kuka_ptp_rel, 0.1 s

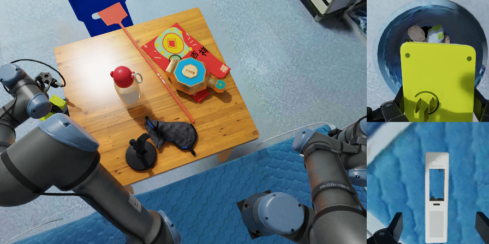R joints -135 -78 -146 -47 90 85, 118 -549 55, 0 1 -100, -77 64 0, 87. L joints -67 -131 -87 -52 90 70, 685 399 -6, 0 0 -100, -74 -67 0, 74. Camera 79 28 1046, 33 -12 -94, -35 -94 0

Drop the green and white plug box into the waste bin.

R: GRIP(87.3)
L: GRIP(39.4)
